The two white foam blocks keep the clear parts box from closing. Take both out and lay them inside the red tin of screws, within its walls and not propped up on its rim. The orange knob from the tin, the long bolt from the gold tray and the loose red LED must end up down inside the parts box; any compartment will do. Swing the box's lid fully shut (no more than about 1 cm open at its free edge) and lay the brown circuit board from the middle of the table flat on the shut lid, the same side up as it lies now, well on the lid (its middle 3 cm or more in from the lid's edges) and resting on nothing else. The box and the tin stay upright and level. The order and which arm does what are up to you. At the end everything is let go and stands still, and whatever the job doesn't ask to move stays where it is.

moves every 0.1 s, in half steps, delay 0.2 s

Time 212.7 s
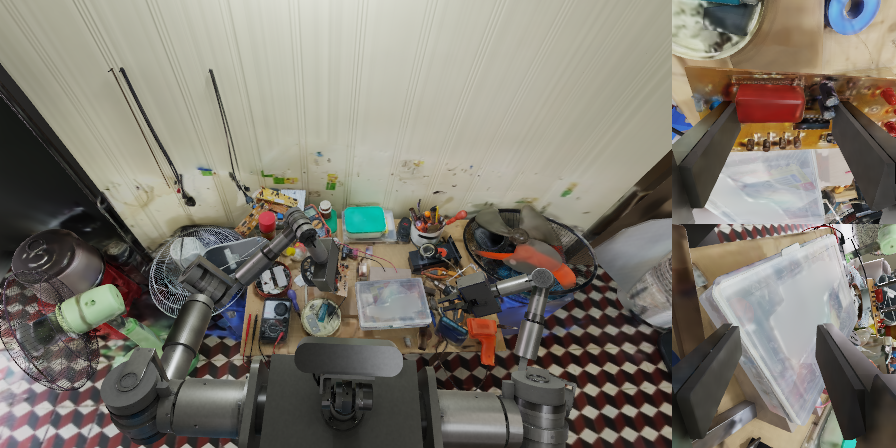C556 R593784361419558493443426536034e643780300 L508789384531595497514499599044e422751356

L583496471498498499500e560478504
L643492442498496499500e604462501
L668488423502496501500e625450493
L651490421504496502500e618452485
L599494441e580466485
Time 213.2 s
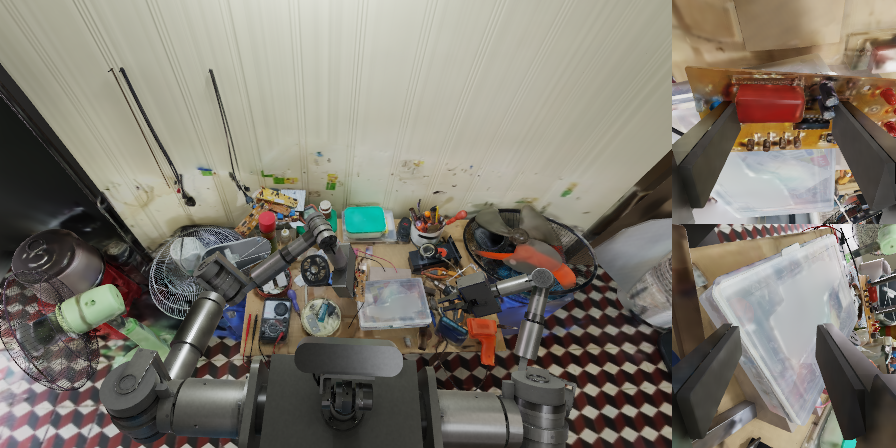C556 R593784361419558493443426536034e643780300 L531788375532595498509499600044e434746356

L542498471e535486492
L510498494
hold
hold
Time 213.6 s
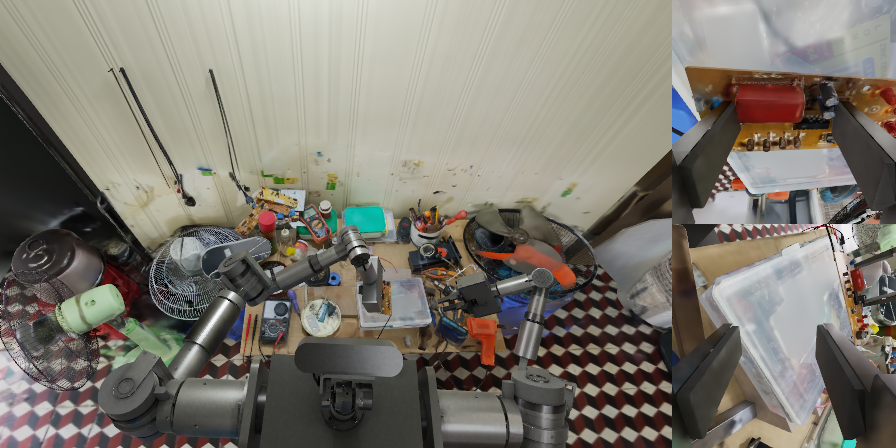C556 R593784361419558493443426536034e643780300 L544787367531595499509498600044e447742354

hold
L500512500
L500522500
L500526500
L500528500
L500524500e503524484
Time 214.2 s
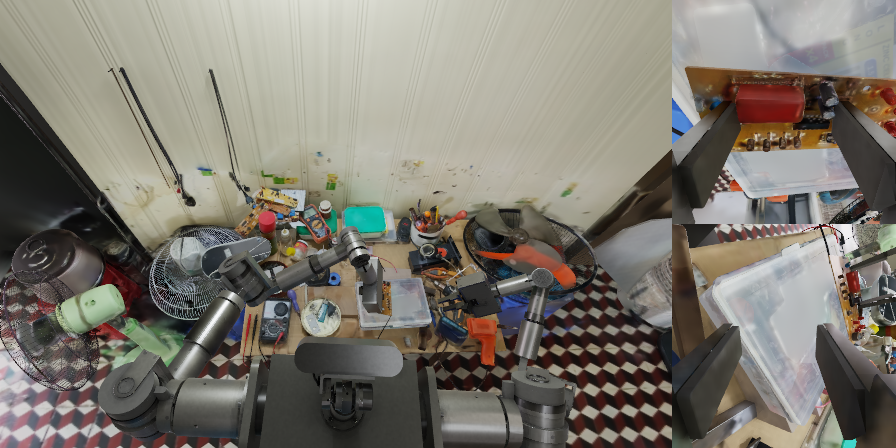C556 R593784361419558493443426536034e643780300 L544790367531595499509498600044e446743353

L499520497e504524482
L501518494
L502516496
L500508500500498500514
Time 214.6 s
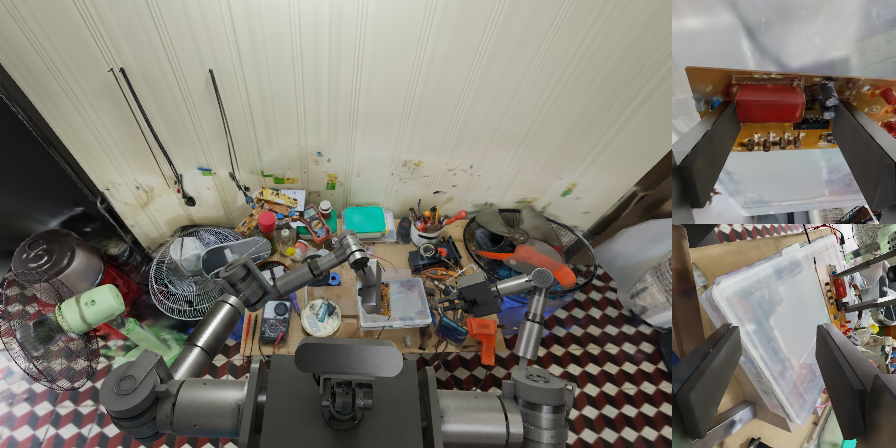C556 R593784361419558493443426536034e643780300 L544795368531595499508498600044e446746351

L500502500500500500512
hold
hold
hold
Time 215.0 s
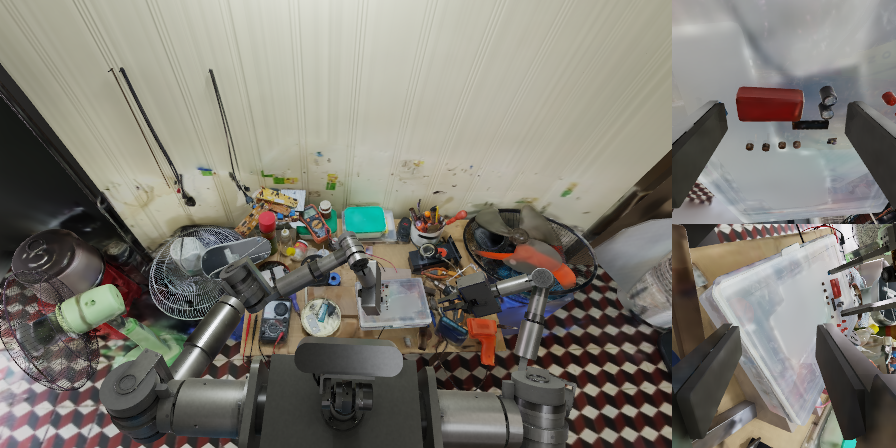C556 R593784361419558493443426536034e643780300 L544796368531595499508498600056e446747351

hold
L496490498
L494480499
L493474501
L493474501
L495474502
L495474502
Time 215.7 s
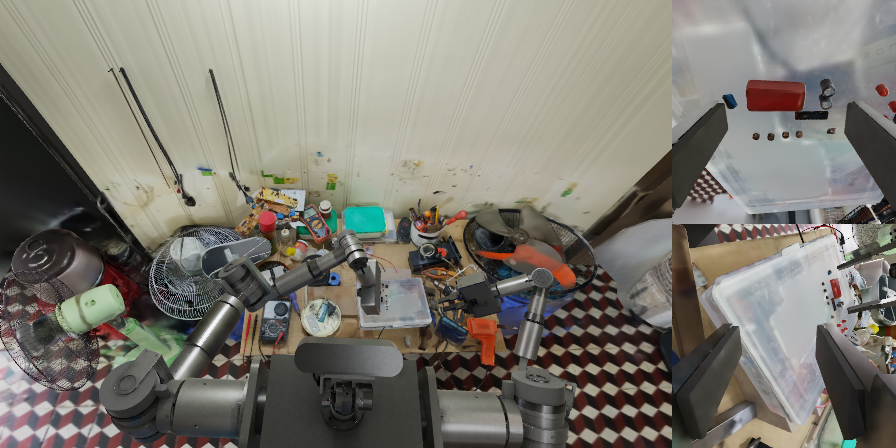C556 R593784361419558493443426536034e643780300 L543792367531595499508498600056e446746352

L495474502
L495474502
L496472500
L496472500
